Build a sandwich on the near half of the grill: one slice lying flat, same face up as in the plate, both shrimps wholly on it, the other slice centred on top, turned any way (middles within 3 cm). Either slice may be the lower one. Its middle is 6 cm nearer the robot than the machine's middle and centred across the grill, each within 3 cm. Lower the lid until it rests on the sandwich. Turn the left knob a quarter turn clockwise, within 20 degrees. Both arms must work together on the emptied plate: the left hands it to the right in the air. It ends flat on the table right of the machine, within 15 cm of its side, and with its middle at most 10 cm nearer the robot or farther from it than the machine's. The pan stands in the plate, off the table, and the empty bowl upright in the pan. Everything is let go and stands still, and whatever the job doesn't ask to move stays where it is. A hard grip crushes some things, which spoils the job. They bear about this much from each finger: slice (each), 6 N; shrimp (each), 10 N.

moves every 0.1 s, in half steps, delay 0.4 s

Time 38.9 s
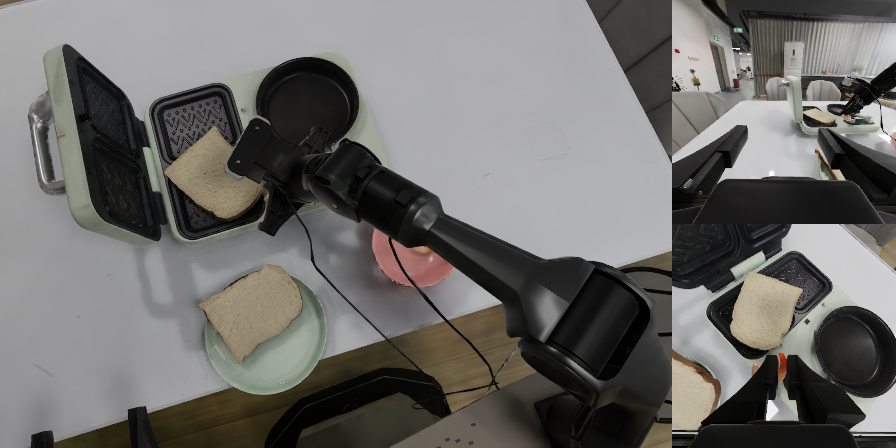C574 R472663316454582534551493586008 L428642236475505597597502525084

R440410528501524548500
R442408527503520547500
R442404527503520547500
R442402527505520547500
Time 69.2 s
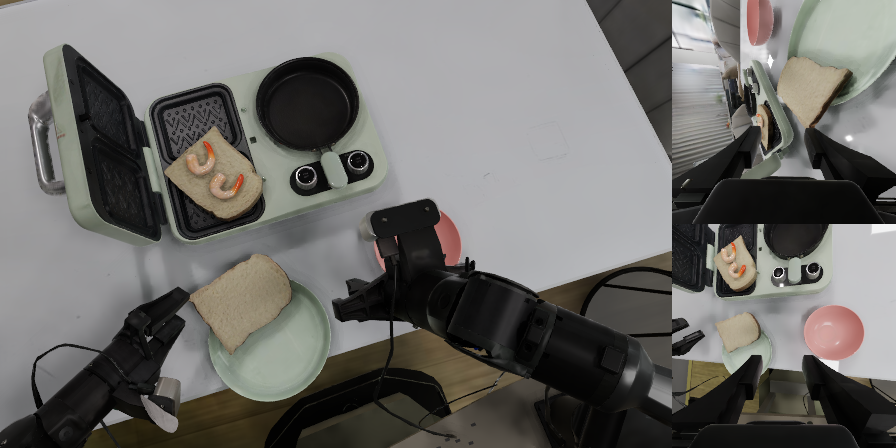C574 R509643275468590531593524528043 L445662270547553571471585456051

R493486531509512513500
R494484529508516515500
R494482529508516515500
R493482531508516515500
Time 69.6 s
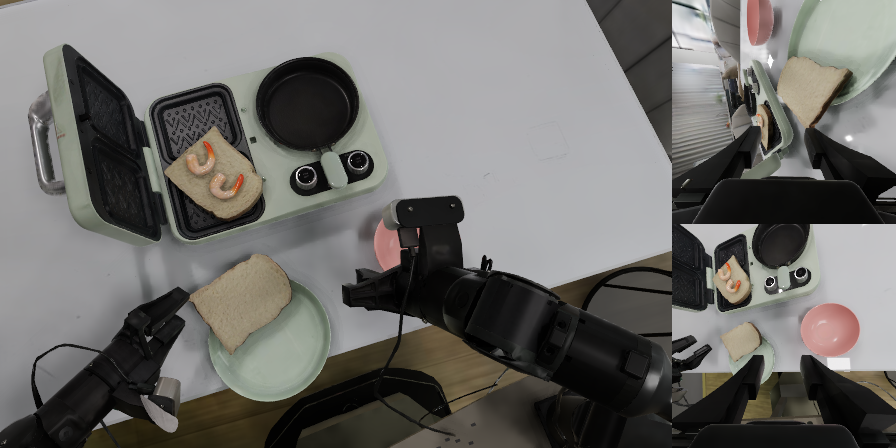C574 R511641277467588534594530516041 L445662270547553571471585456051

R490486528509508511500
R486490527508502507500
R484494525509500505500
R483494524511498505500
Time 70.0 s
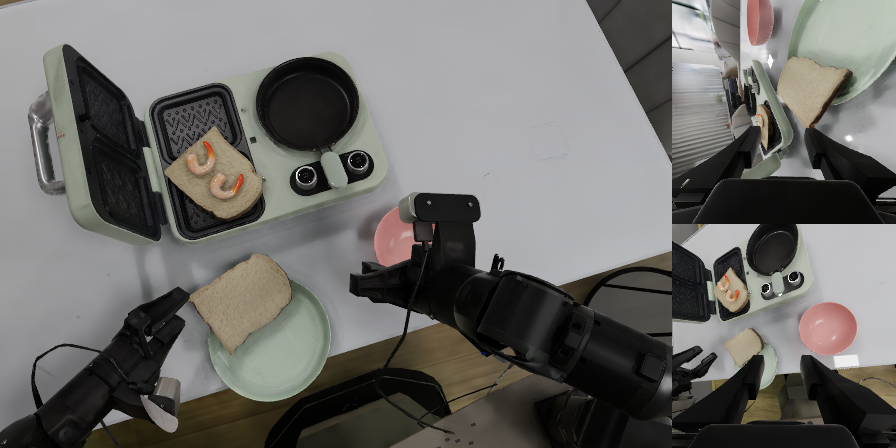C574 R512639278466587536594535506041 L445662270547553571471585456051

R481494522509498505500
R481494522509498505500
R486494519508498502500
R490496514506498502500
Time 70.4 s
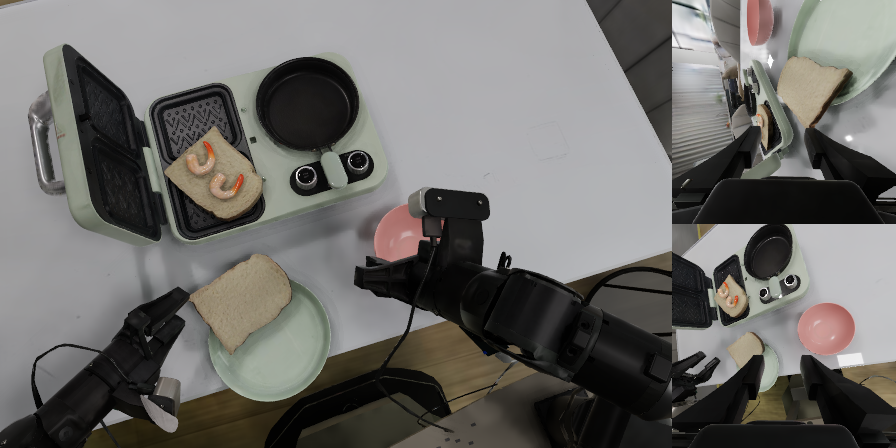C574 R513639279466586537593536503041 L445662270547553571471585456051

R493498508
R494498505
hold
hold
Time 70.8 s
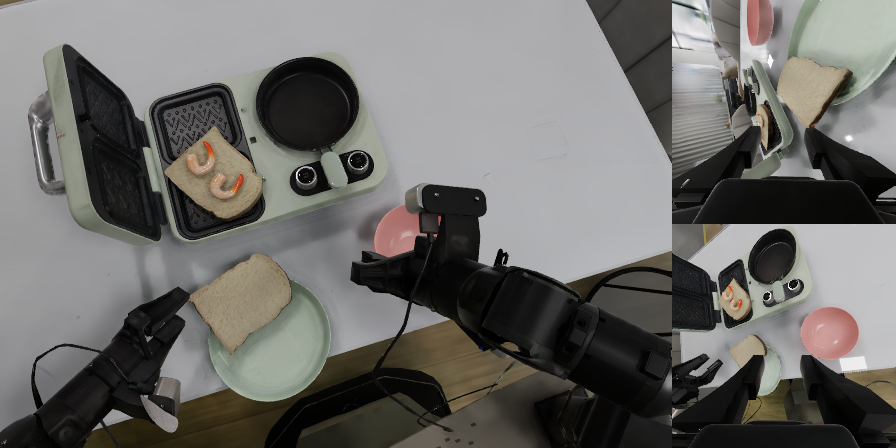C574 R511638281464585539593537505041 L445662270547553571471585456051

hold
hold
L501526502
L503552505498498499500
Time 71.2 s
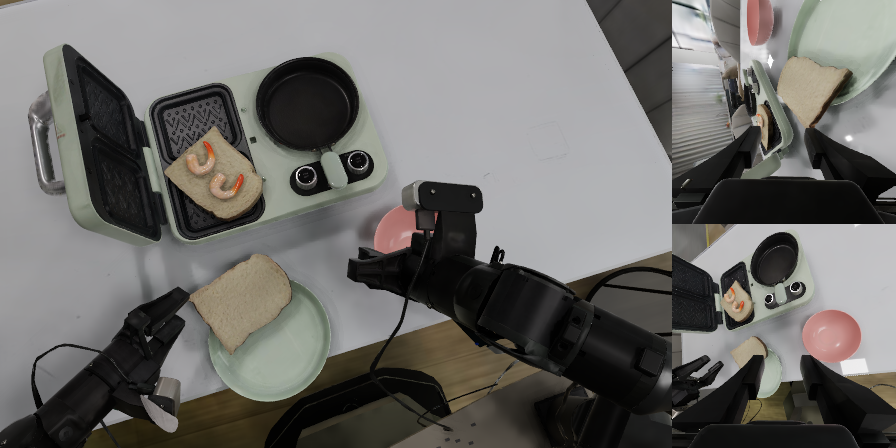C574 R511638282463584540592538506041 L445662270547553571471585456051

L503572505496496499500
L505582504496494499500
L511576505496496499500
L514566508
L521538512
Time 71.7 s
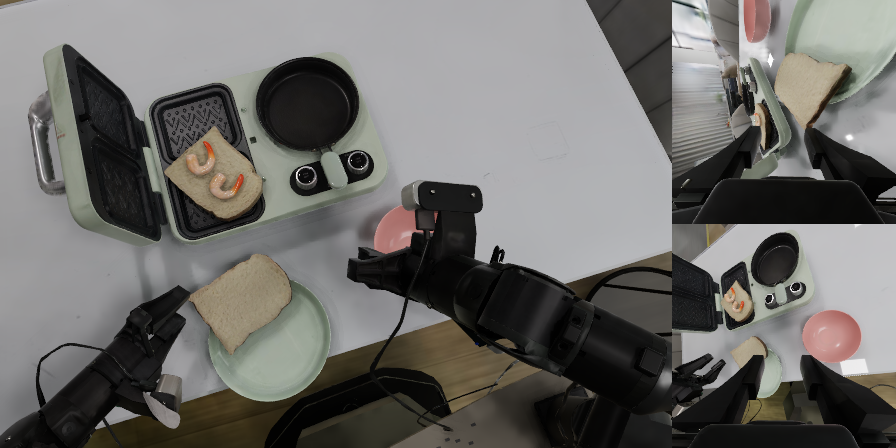C574 R511638282463584540592538506041 L444667271545553572472585456051

L527516516
L531500522
L530496525
L528496527
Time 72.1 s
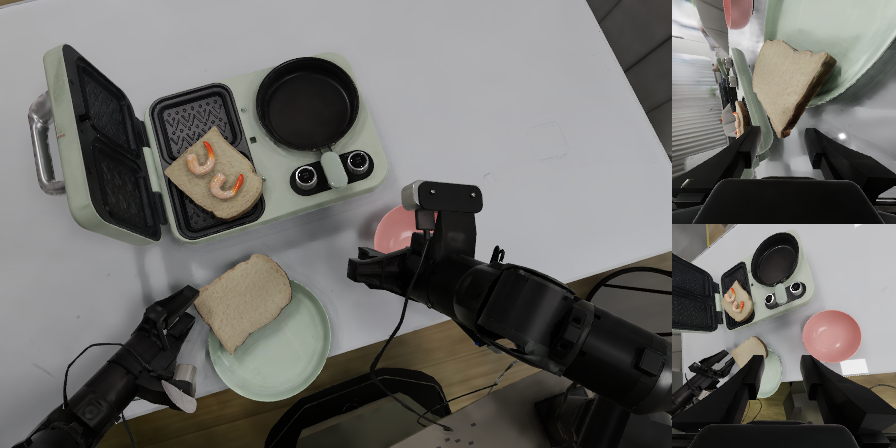C574 R511638282463584540592538506041 L444679273542555572473583452051

L526498524
L526496524
L526496526
L522484517
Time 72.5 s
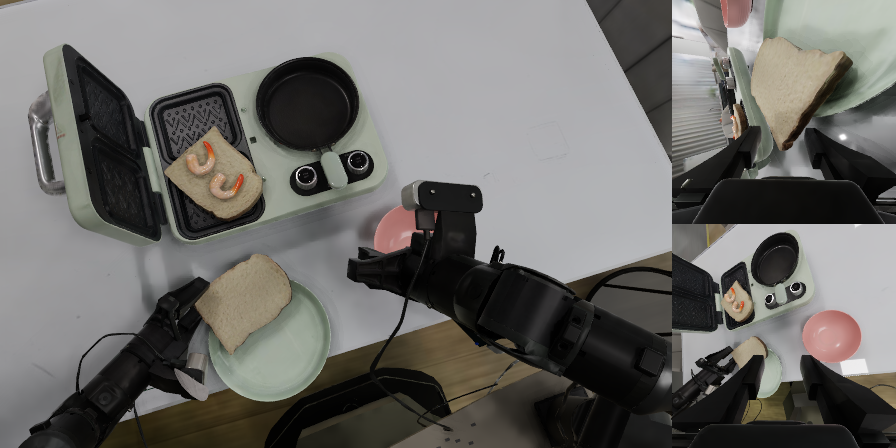C574 R511638282463584540592538506041 L448679277543554572473584453051

L518472509
L519470499509508505490
L521468494518516511490
L524468490524520517495
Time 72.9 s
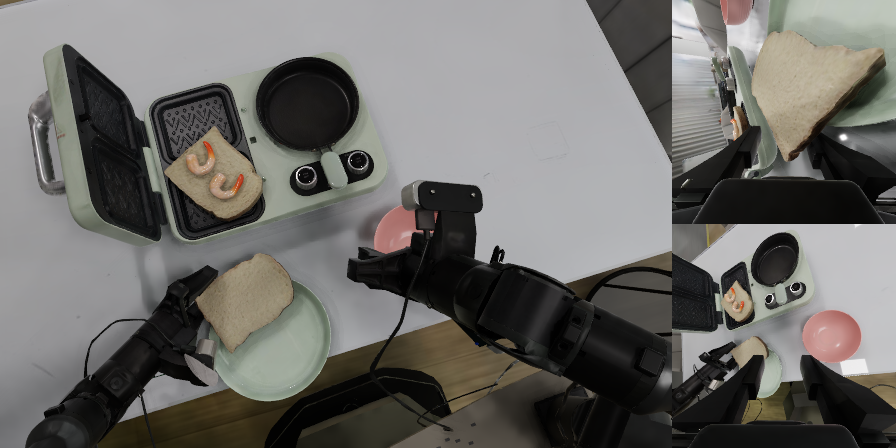C574 R511638282463584540592538506041 L450679281543555572473583452051

L526466489526522518500
L525468493519518512500
L522474496513512504500
L520482497508508500500
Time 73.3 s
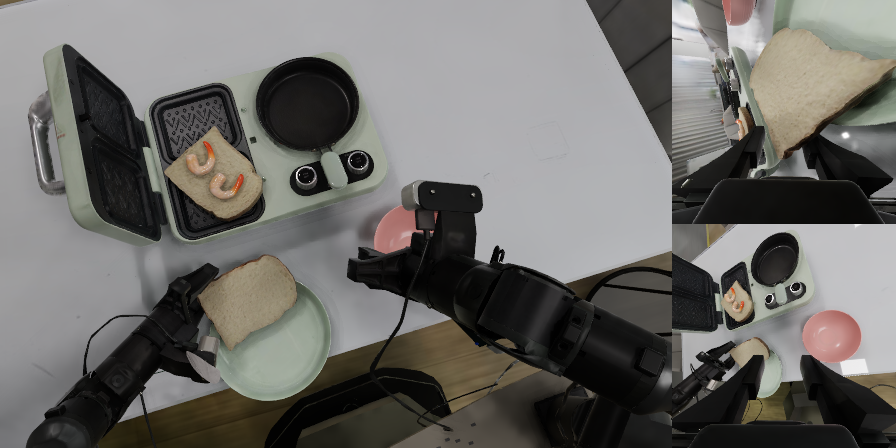C574 R511638282463584540592538506041 L450676281542554573468584456041

L518486497508508500500
L518486497507508498500
L516486494507508498500
L516488496505506497500
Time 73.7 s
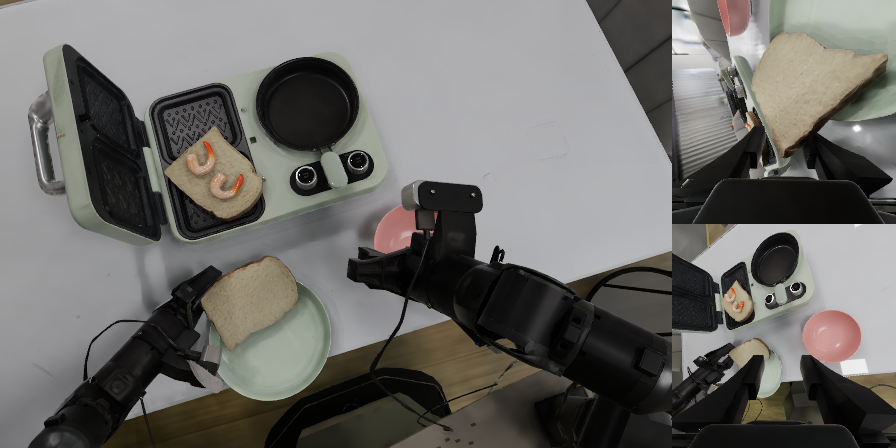C574 R511638282463584540592538506041 L451674280542552574461584462041

L511492497504506499500
L507496498
L505498497
hold
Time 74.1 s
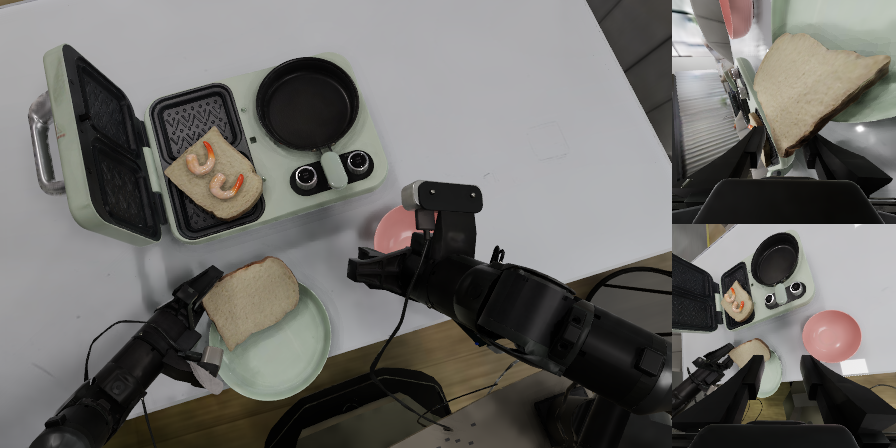C574 R511638282463584540592538506041 L452673280543550575461585465041

hold
hold
hold
L501500498510506509494
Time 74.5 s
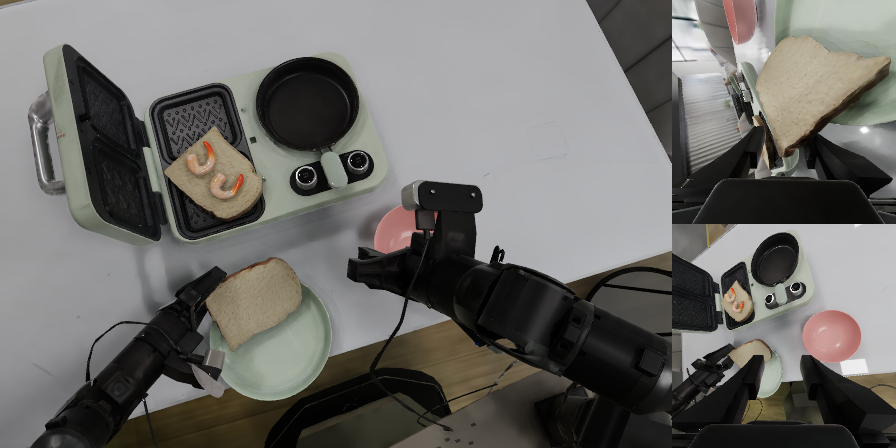C574 R511638282463584540592538506041 L453672280545550574461586467041

L501500496520512516494
L502498494522514519491
L497500497520510518493
L492498498511502505491
L488496497504496495494
L488492499495488482491
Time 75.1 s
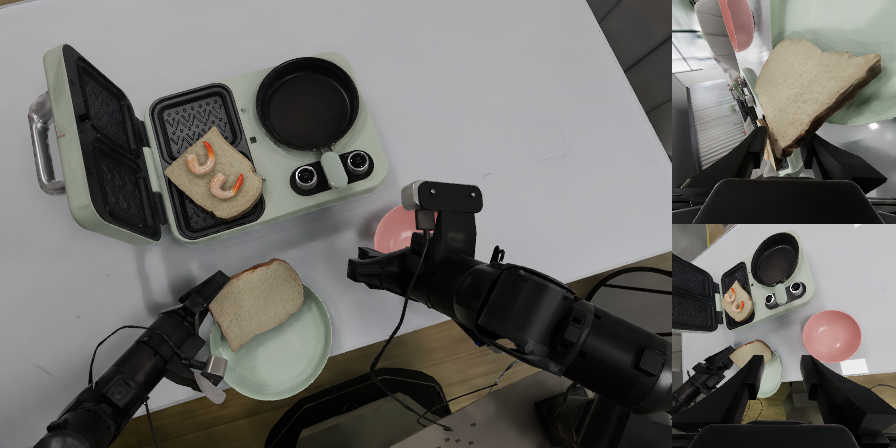C574 R511638282463584540592538506041 L455671279547546575452585478033

L488488499489484474494
L490482499488484469500
L490478499489486468500
L492482498489488472493
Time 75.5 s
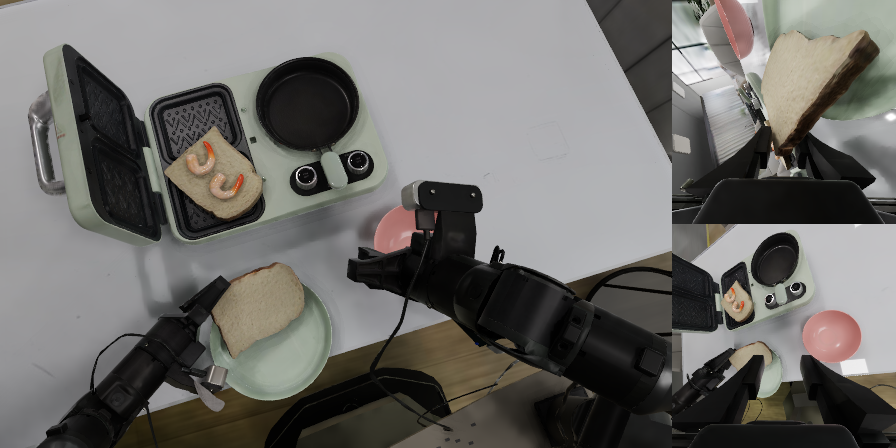C574 R511638282463584540592538506041 L455670278548543577451585483022

L492484498490490476493
L494484500490490483500
L493482502492492485500
L493470504491492487500
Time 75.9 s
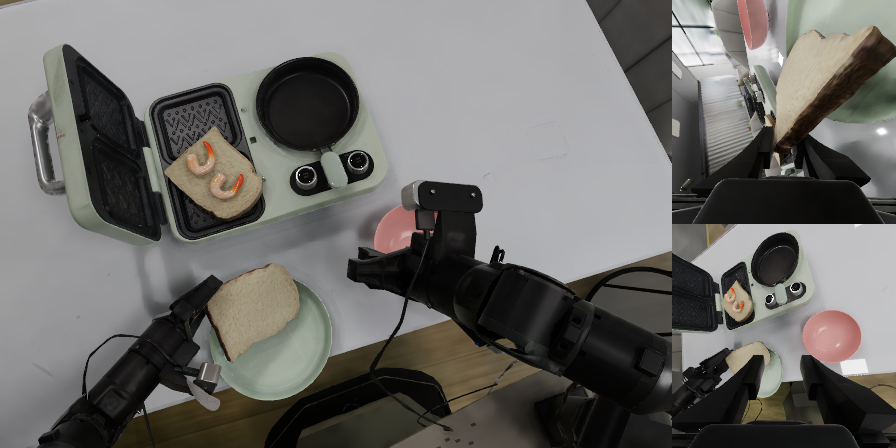C574 R511638282463584540592538506041 L454667278548541578466590474017

L490462505493492490500
L488454507492490491500
L487452509492490491500
L485470510493490494500
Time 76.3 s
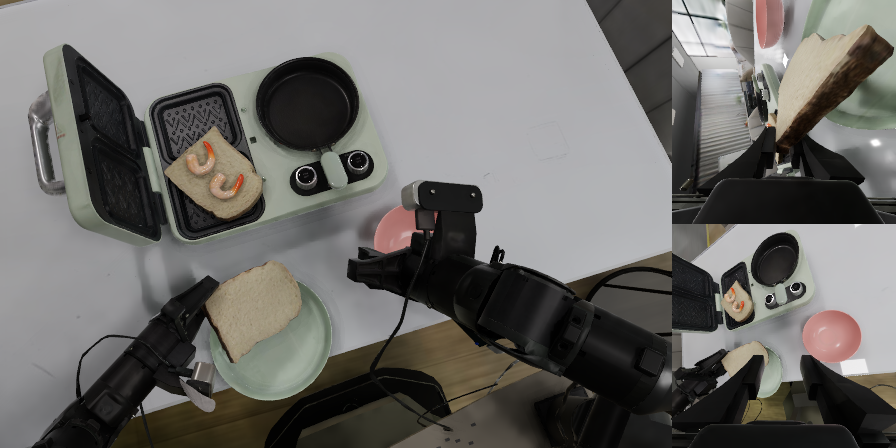C574 R511638282463584540592538506041 L454664277550539577474592470014

L485488510495492496500
L482498511496492499500
L482500513498490499500
L480500513498490499500
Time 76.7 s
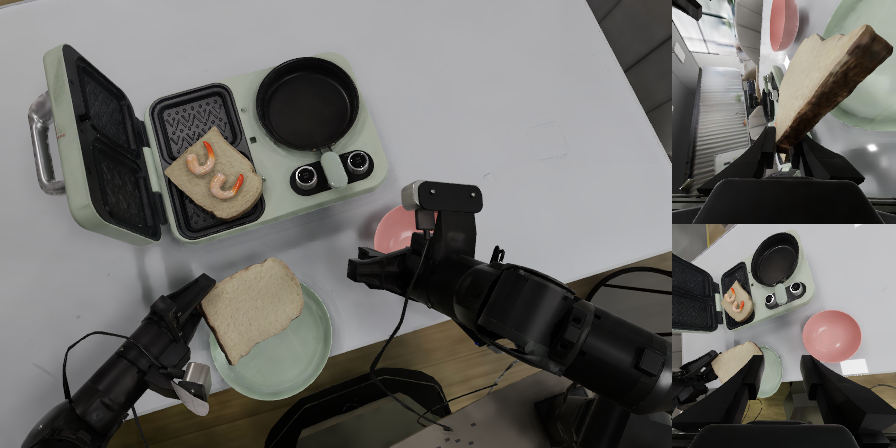C574 R511638282463584540592538506041 L455656276551539577478592468014

L480500513498490499500
L484500512499492498500
L489500509499494498500
L494500505
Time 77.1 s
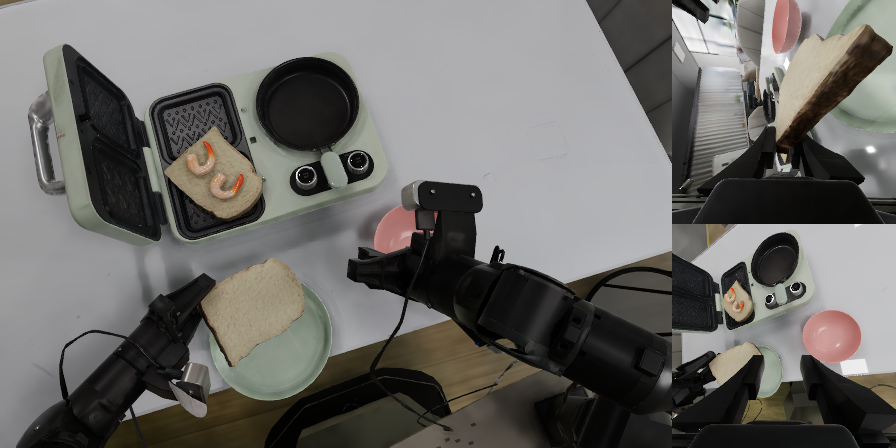C574 R511638282463584540592538506041 L455656276551540576478592467014

L497504503
L498504501
hold
hold
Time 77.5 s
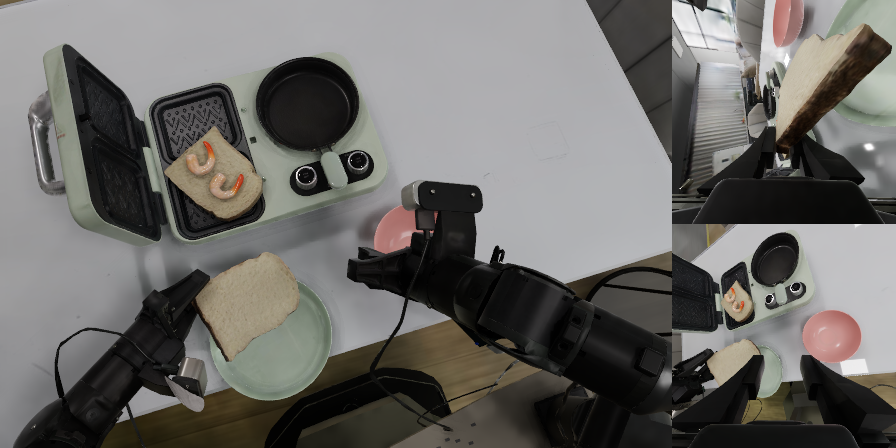C574 R511638282463584540592538506041 L453655278548540578480592466014

hold
hold
L495496509505488491500
L491492518510476480500
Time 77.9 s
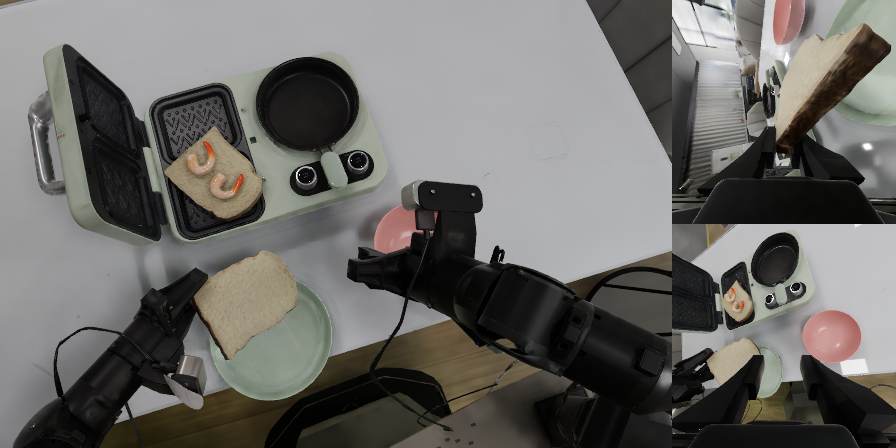C574 R511638282463584540592538506041 L453656278548540578480592465014

L489492524511468476500
L495492526513466477500
L498490527513466483500
L498488529515468486500
L498486529515468490500
L498484529514468494500
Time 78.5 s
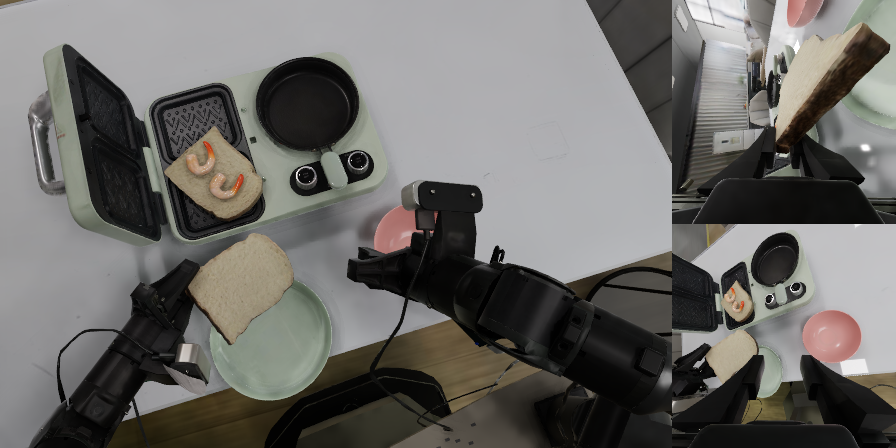C574 R511638282463584540592538506041 L450655282537532587497594466014

L498480527516468496500
L498476529515468498500
L499470533516468501500
L500462535518468501500
